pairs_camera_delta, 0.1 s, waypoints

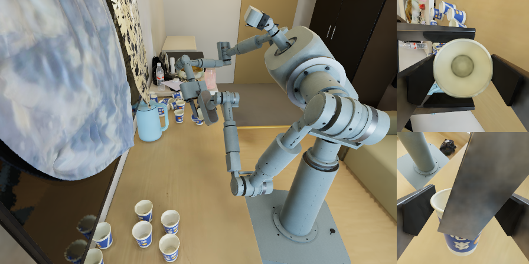R 18 -98 1167, 29 96 -3, -79 22 -57, 68. L 18 -96 1168, -19 13 97, 31 95 -6, 68. Camera 813, 0 -83 -57

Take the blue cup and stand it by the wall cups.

R: rotation rx=-0.3 ry=-0.1 rz=-0.2 grip=+10 | L: position x=+0 y=-2 z=+0 rotation rx=+0.0 ry=+0.2 rz=-0.1 grip=-3
